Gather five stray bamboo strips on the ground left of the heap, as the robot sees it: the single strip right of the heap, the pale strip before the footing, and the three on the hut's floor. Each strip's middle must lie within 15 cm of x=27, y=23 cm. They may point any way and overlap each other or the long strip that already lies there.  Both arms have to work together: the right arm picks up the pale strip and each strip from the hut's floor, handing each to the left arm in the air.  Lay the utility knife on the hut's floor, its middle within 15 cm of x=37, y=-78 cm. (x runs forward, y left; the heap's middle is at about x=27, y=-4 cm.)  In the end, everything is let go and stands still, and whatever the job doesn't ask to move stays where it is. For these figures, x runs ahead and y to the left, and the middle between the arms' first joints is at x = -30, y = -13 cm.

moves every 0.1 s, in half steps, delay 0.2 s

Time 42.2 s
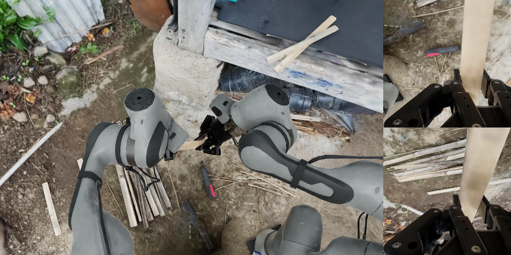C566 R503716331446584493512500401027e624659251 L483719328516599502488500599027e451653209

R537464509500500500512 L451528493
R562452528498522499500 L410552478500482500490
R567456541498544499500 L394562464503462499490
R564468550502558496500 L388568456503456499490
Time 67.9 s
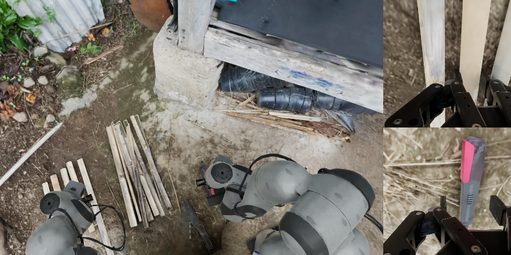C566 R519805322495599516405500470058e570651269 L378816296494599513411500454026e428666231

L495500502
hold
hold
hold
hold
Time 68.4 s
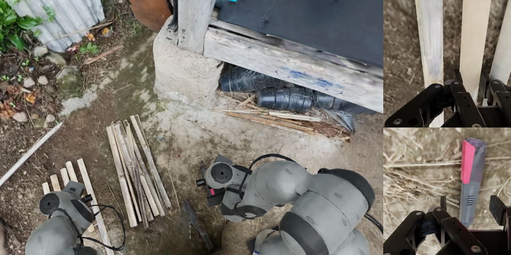C566 R520805322495599516405500470058e570651270 L378816296493599513411500454026e428666231

R498508499 L500500500500500500516
R494516498 L500498500500500500516
R492532499498502499500 L500472500500500500516
R488542502 L500448500500500500509
R493538501 L520410510
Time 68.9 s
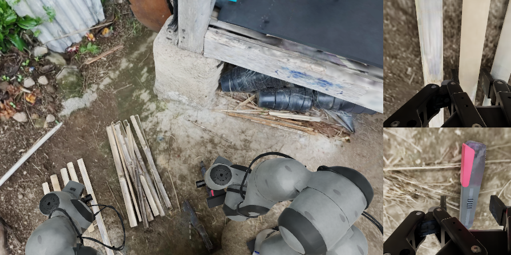C566 R519807321496599516405501470058e570651272 L378816296493599514411500454037e429665230

R495528502 L535392521
R497516501 L564420548496500500500
R497514501 L582460564492500499500
R497510501 L591498579491500501500
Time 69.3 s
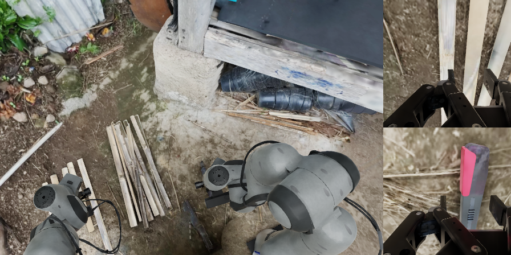C566 R519814321496599515404501471058e567655283 L382798301494599514411501455041e434659222

R497504501 L591502583492500499500
L586500579492500499500
L586498579492500499500
L587500582491500501500
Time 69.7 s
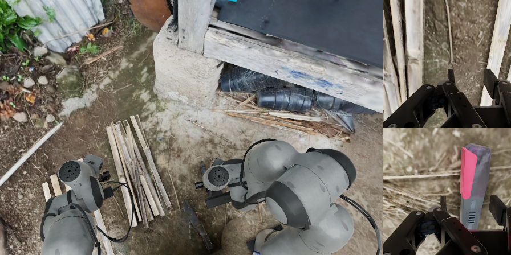C566 R518815321496599515404501471058e566656284 L402796317495599510411500455041e441660225

L588500580492500499500
L585498581494498500500
L585498581494498500500
L588500580491500501500
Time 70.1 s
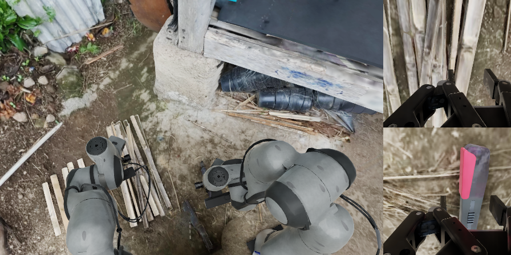C566 R518815321496599515404500471058e566656284 L421796334496600505410499456041e446666234

L587500582491500501500
L573528574493500501500
L564558564
L533574535
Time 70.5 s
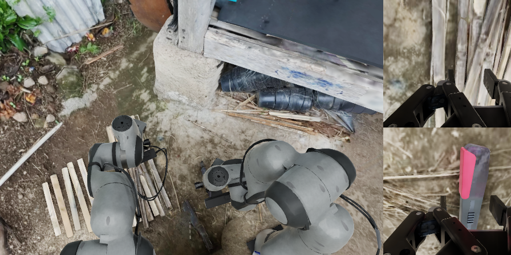C566 R518815321496599515404500471058e566656284 L440797350497600501410498456041e452676244

L512564518
L496524500
L496502498
L500492500
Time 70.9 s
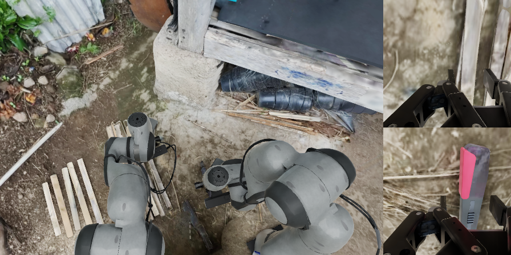C566 R518815321496599515404500471058e566656284 L446810357496600499410496456041e455687252

L499496497
hold
hold
hold
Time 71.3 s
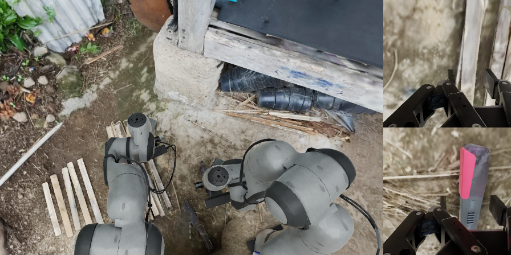C566 R518815321496599515404500471058e566656284 L446810357497600500410497456041e454688252

hold
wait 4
R500500500499500502460 L500508500498502499500
R500500500499500502460 L500518500
R502500501500500500460 L499528502496502498500
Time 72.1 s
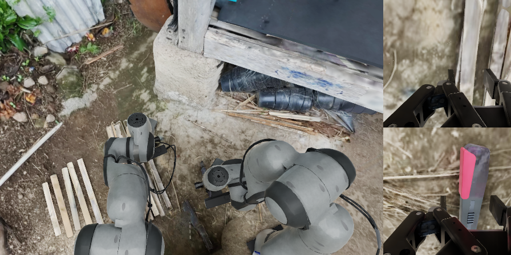C566 R518815321496599515404500471057e566656284 L446810357496600499410496456041e455688252

R502500501500500500460 L500530504
R500500500500500500465 L500522504
R500500500500500500473 L503516503
R500500500500500500473 L503512503
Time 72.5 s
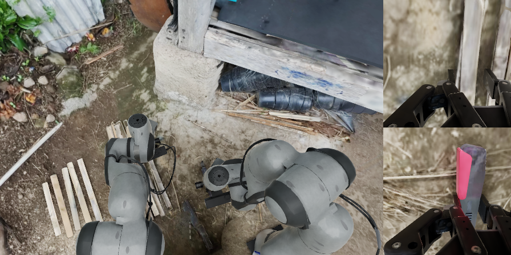C566 R518815321495599515404500471027e566656285 L446815356496600497410495457041e454690254

R500500500500500500473 L503514503
L500508504
L500500500500500500500
hold
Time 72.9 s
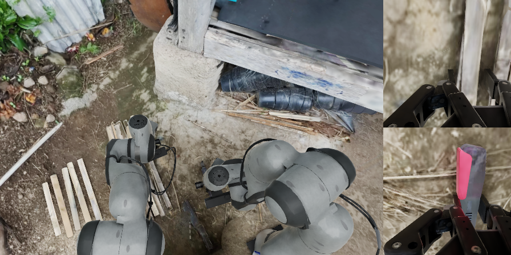C566 R518815321495599515404500471027e566656285 L446817356496600497410495457041e454691254

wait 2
R502474501 L501500498500500500460
R503446503 L501500498500500500460
R519402512 L499500497500500500463
R531380515 L498500499500500500472
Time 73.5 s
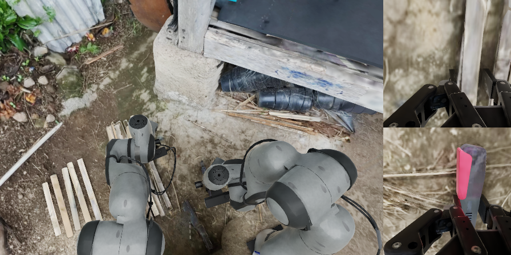C566 R518813322495599515404499471027e567655281 L446816356496600497410495457033e454691254

R546362534e571472304 L500488500500500500478
R561338545e594484301 L500476500500500500478
R568330544498498506490e604500312 L500452500500500500478
R564342540497496507490e593514350 L500436500
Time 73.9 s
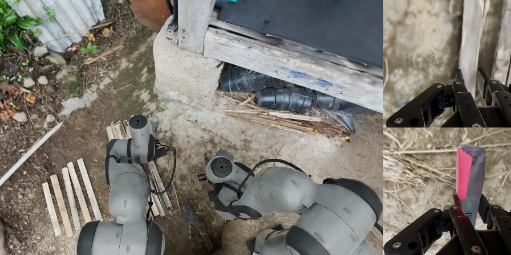C566 R523797327498599517404503472027e574650259 L446815356496600497410495457022e454690254

R557376541 L495432496
R549404549 L492436492
R550396551502500501490 L478448484
R552386546 L467454480
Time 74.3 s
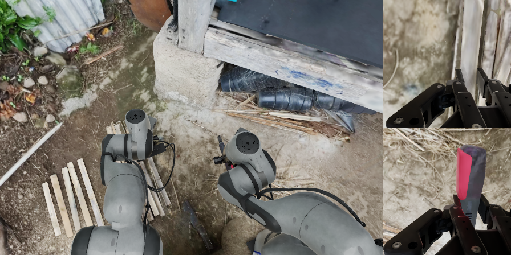C566 R536767337495599516404500471027e589651232 L445803356496600497410495457022e454684250

R552390541 L453470472
R551392545 L448482470
R551392549 L448494470501500498490
R550392547 L449498472
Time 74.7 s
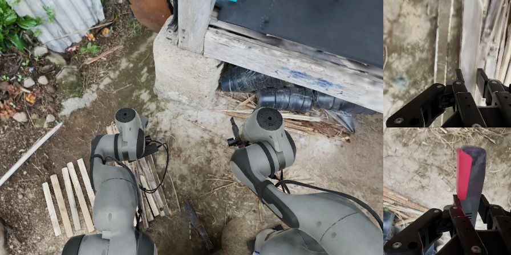C566 R547745347495598518404500471027e592653226 L438795351496600497410495457022e451678246

R550392547501498503490 L448498470503500497490
R549392549 L448498470
R552392548 L448498470
R549392549 L450500470501498498490
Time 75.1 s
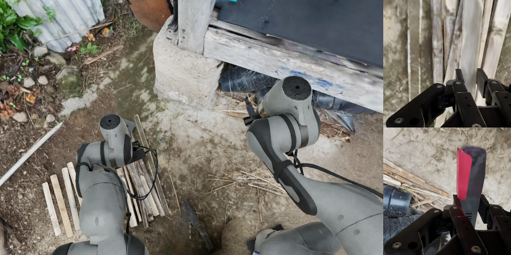C566 R558722357494598519404500471027e592653228 L426795345497600497410496457022e447674242

R550394556 L451500473
R553398559500500500490 L450500470
R556408573 L449500472503500497490
R556416580502498501490 L450504470
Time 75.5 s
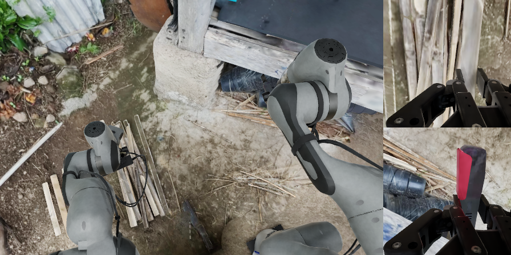C566 R569700367494598519404500471027e591650237 L415795338497600497411496455022e443671239

R554432594 L449510472
R554442600 L451512473
R552462610 L452516476502500496490
R551474617 L452520474
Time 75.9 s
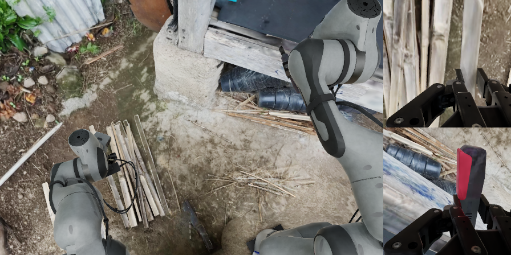C566 R581684385495598521404501471027e588649254 L403797332498600498411497455022e439669237

R550486618 L455532477
R550486620501498503490 L462542482503498499490
R545506616 L474552489
R543528611 L479556493
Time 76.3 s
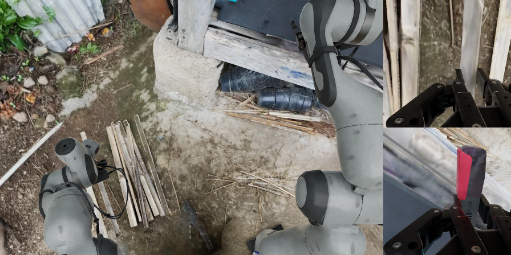C566 R593681408495598521404501471027e585653281 L393802325499600498411498455022e435670237

R526540572 L491544501
R512536540 L498532506
R496518505 L501518507
R494512500 L500516504
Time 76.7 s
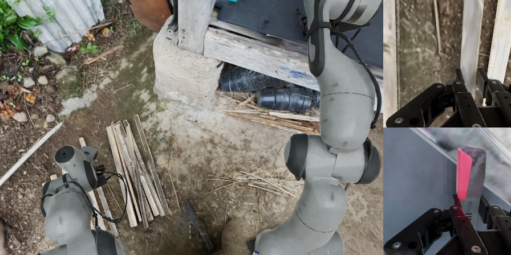C566 R601688427494598520404500471027e586665304 L390812323499600498411498454022e432674241

R496512500 L500514504
R496510500 L501510507
R497504501 L501504507
L500502504
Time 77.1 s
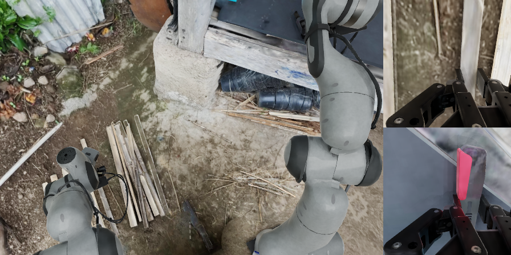C566 R601691428494598520404500471027e585664302 L390815323499600498411499454022e432676243

L500500504
L500500504
L500500504
L500500504
hold
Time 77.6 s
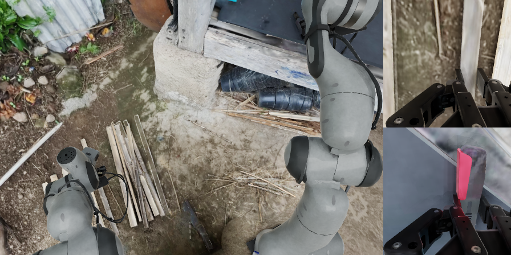C566 R601692428494598521404500471027e585664302 L390816323499600499411499454022e432676243

hold
hold
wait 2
R498498499502500501528 L500500500501500498514
R498496499502500501528 L500498500501500498514
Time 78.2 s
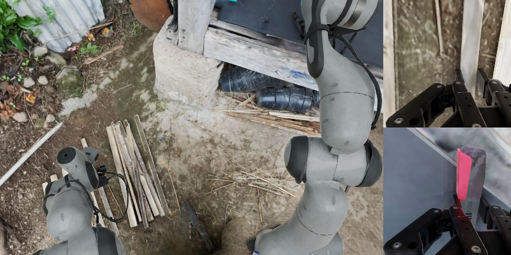C566 R601692428494598521404500471027e585664302 L390816324500600499411499454022e432676243

R499472497500500500528 L500472500500500500514
R501450498500500500520 L501444498500500500507
R496424474500500500511 L507404473
R490414450 L510384446
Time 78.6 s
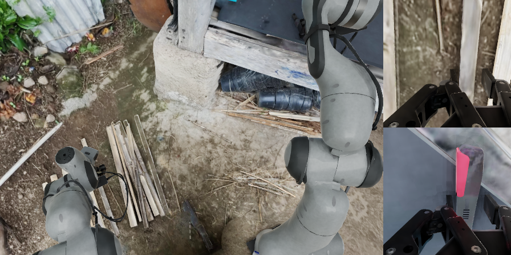C566 R600688427493597522404500470049e585663301 L390813325500600500411500454036e432674241

R482428414 L518390416
R478452396 L525404404
R475476388 L523416397
R476474390 L523412399
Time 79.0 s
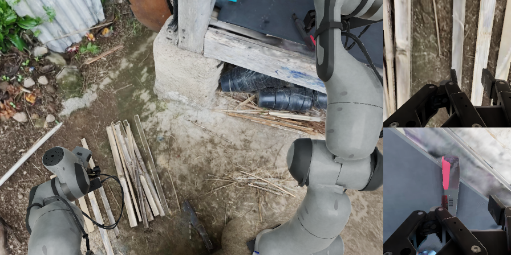C566 R598672415493597522405500470055e586661296 L392791314501600500411501454036e435661224

R483476415 L517426418
R487484438 L515446437
R496496474 L508482471
R499500493 L502496490
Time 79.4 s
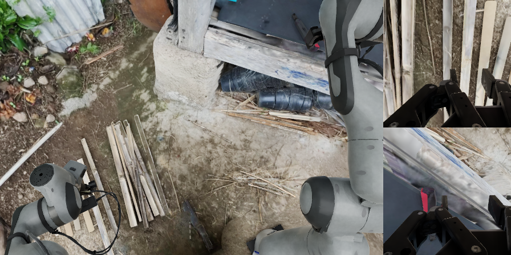C566 R594667395493597522405499470055e586650273 L396774296501600500411501454036e437651202

hold
hold
hold
hold
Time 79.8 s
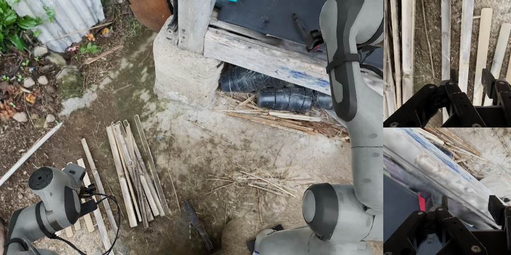C566 R593666393493597522405500470055e586650270 L397773294500600500411500454036e437650198

hold
hold
hold
hold
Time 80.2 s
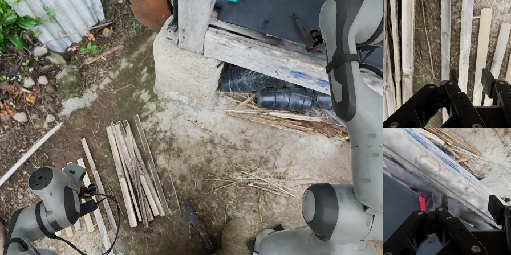C566 R593666393493597522404500470055e586650270 L397773294500600500411500454036e437650198

hold
hold
hold
hold
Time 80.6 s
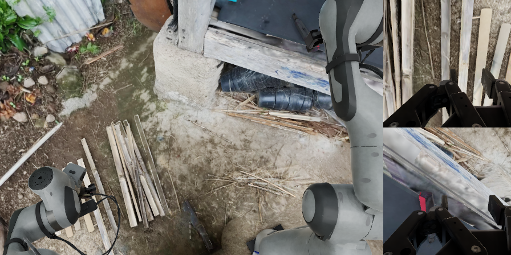C566 R593666393493597522404500470055e586650270 L397773294500600500411500454036e437650198

hold
hold
hold
hold
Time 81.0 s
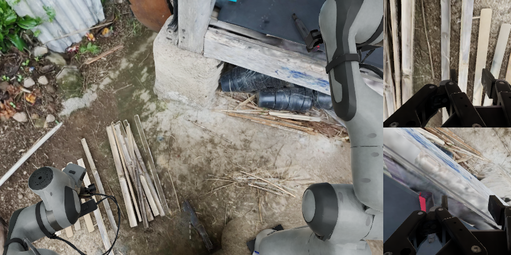C566 R593666393493597522404500470055e586650270 L397773294500600500411500454036e437650198

done
